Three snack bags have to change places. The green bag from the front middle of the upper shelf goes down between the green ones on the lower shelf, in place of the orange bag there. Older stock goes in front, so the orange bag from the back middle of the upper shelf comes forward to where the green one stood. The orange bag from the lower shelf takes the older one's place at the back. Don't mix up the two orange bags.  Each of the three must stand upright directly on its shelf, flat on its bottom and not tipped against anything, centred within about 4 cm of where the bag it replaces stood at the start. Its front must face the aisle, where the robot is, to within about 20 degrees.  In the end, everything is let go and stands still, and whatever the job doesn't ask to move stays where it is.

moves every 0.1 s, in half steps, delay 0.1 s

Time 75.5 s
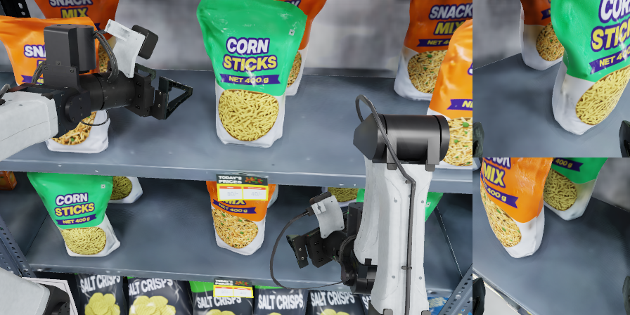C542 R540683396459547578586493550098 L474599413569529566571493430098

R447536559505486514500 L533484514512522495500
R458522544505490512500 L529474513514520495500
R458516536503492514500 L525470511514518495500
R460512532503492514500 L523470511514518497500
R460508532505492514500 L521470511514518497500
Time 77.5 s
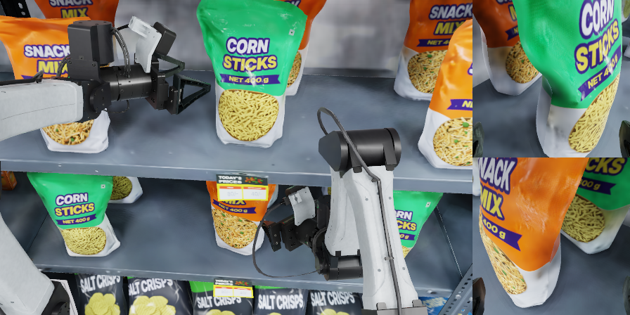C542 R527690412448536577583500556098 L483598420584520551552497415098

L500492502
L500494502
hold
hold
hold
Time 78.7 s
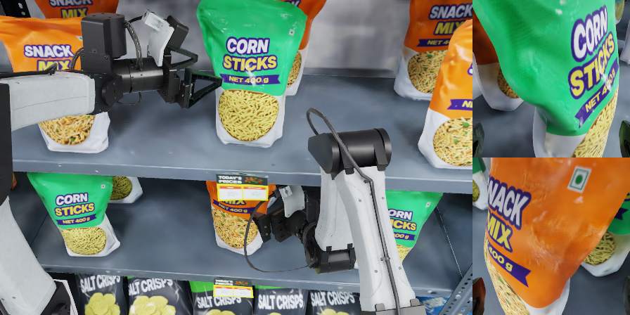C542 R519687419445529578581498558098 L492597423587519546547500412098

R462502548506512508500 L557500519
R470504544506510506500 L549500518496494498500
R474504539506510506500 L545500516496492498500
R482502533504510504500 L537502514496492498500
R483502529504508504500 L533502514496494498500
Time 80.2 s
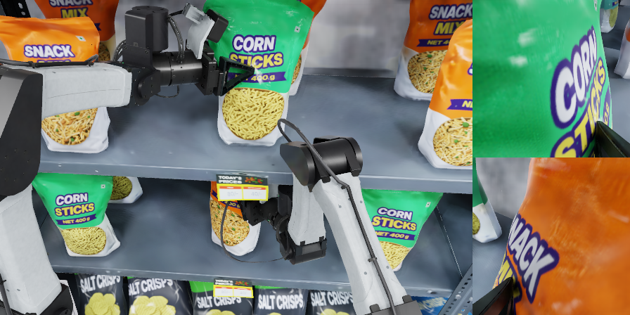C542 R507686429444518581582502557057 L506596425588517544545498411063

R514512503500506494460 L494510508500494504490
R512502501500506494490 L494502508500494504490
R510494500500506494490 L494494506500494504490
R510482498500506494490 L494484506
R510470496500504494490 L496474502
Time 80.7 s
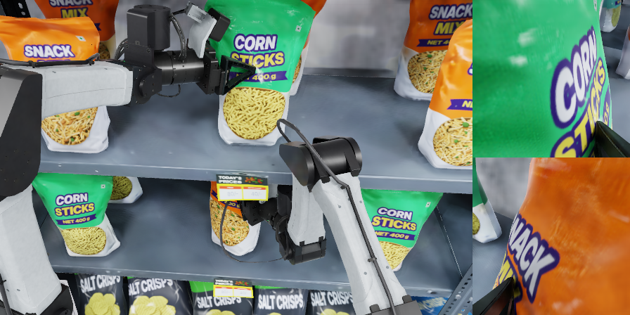C542 R507686429445519581583501556056 L506595426587519545547497412062

R510468500502504496490 L494476502
R510472501504504496490 L492478500
R508476504506502498490 L492478500506502500490
R508474504506502498490 L492478500508502500490
R508476504506502498490 L492478500508502500490
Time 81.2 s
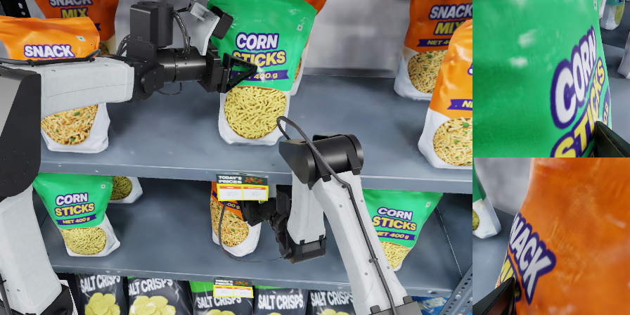C542 R507685428446522581583502555055 L507595426586521546548496412062

R508474506506502498490 L492478500508502500490
R506476508506502500490 L492480500508502500490
R504476508506500502490 L492480500506502498490
R502478508506500502490 L492480500506500498490
R502480508 L494482500
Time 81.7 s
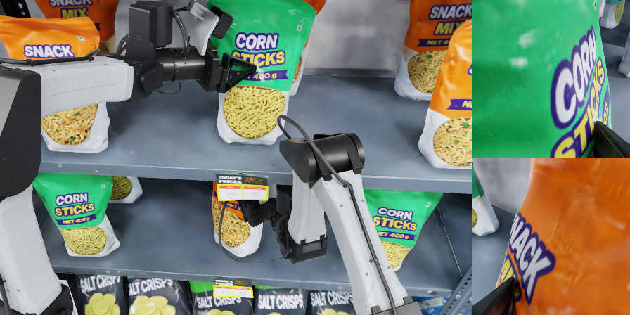C542 R508685427447523581584500555055 L506595426586521547548498412061

R500480510504500504490 L500482496
R498480508504500504490 L504484494
R496482508504498504490 L504484492
R494482504504498504490 L504484492
R490482502504496506490 L504484494
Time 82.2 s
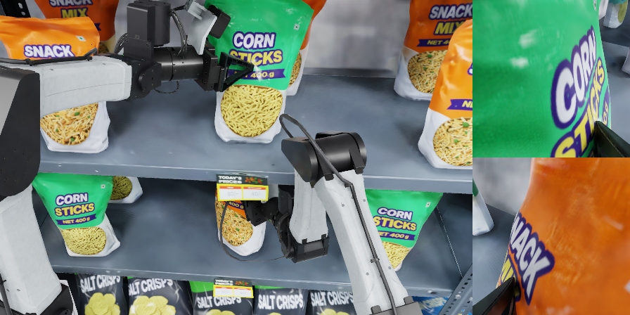C542 R510685428449524583585498553054 L505595427586521547549498413061

R486484501502494506490 L504486494
R484484501502494506490 L504486494
R486484501504494506490 L504486494
R486486501502494504490 L504486492
R488490499502496504490 L504488492
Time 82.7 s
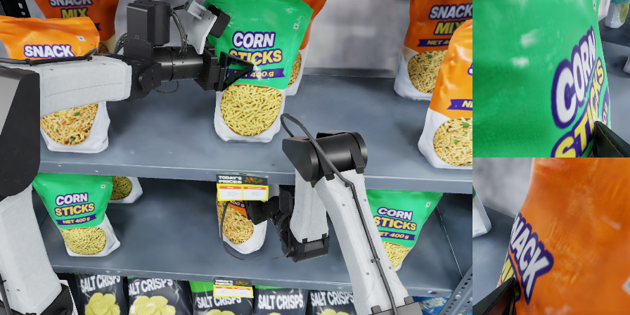C542 R510684429449522583585498552054 L505595427585521548549499413061

R488494499 L504488492
R492498498 L504490492
R494500500 L504492492
R496500500 L504496494
L506498494
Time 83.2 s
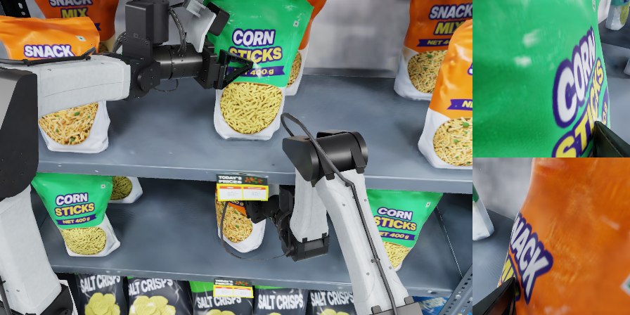C542 R509683429448522583585499553054 L505593427585520549550500413060

L506500496
L504502496
L504500496
hold
R500504498
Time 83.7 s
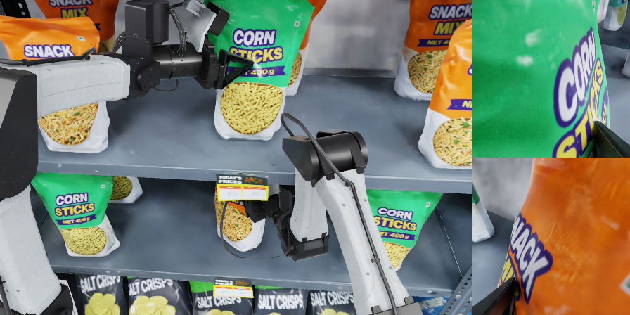C542 R509683429448521583585499553054 L505593427586520547549499413060

R500504498
R500504498
R500504494494496504490
R500502490491494510490
R497500486489492515490
R495500482487490519490
R499500482485490519490
R505502480483490519490
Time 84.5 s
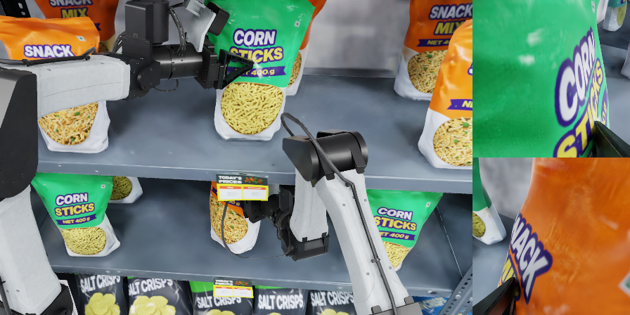C542 R507682427442520579581508557053 L505593426586520547549499413060

R507504478481492519490
R507504476481492519490
R505504474481490519490
R505502474481488519490
R505504472481488517490
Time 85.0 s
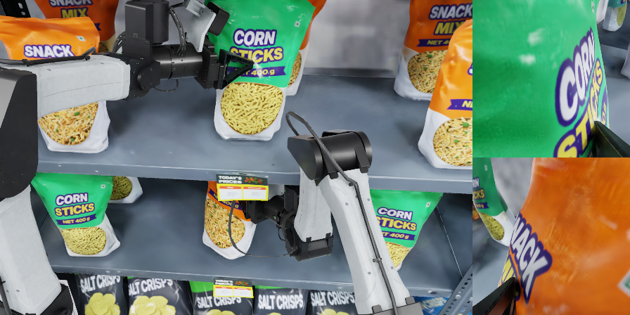C542 R507682425436519574577523560053 L505593426586520547549499413060

R506504470479488517490
R504504468479488517490
R504504466479486517490
R506504462477484517490
R506506458477484517490
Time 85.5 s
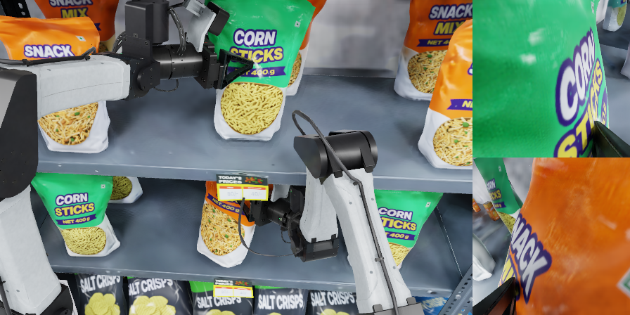C542 R507683421429520568569536562053 L505593426586520547549499413060

R509506447475480517490
R509508439475478515490
R516512421477472511490
R519514407480468507490
R518510413486470505490
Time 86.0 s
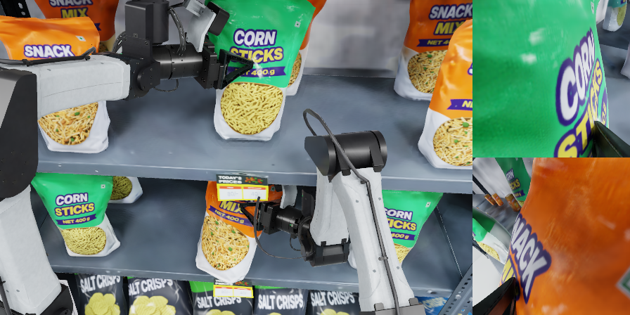C542 R510684411420521557559550564053 L505593426586520547549499413060

R519510409498470498490
R521512403508470494490
R527514395513468489490
R531514392521470487490
R533512390527470487490
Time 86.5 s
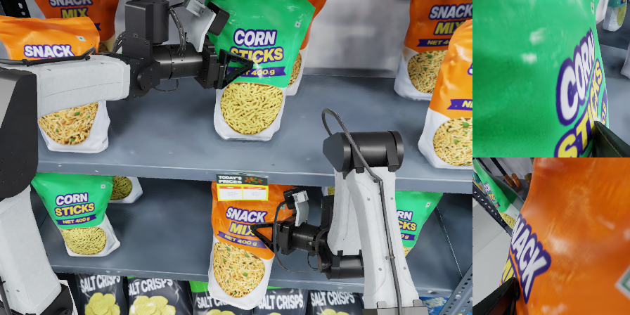C542 R516686397415523546552544573053 L505593426586520547549499413060

R527510401525472489490
R527504401529474489490
R531500392531476488490
R523498401524478491490
R521476409526482495490
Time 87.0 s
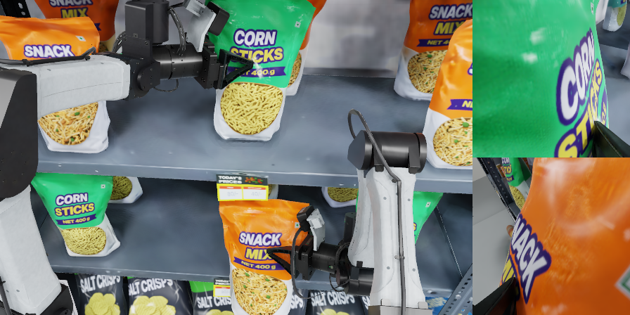C542 R524687384413524543549524584053 L505593426586520547549499413060

R524452415532484494490
R524446419530486499490
R520434427526490501490
R517424433524494503490
R515414433520496507490
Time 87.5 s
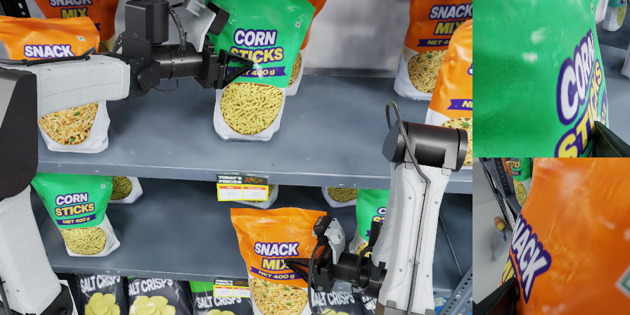C542 R532677376416524548551505586053 L505593426586520547549499413059

R503438444512494509490
R501436450509496512490
R504430452505498514490
R504428452505500514490
R502426460509500514490
